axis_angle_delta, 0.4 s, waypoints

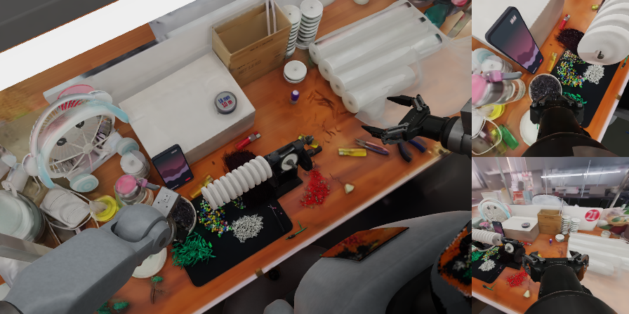R 305 -332 194, 80 24 -56, 28 -96 -2, 102. L 344 196 22, 14 -21 -97, -84 -54 0, 12. Camera 113 169 996, 31 -18 -93, -52 -86 0

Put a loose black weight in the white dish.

left position: 0.1 0.2 -0.3; rotation: 0.95 0.30 0.01 0.3; gripper: 0.0
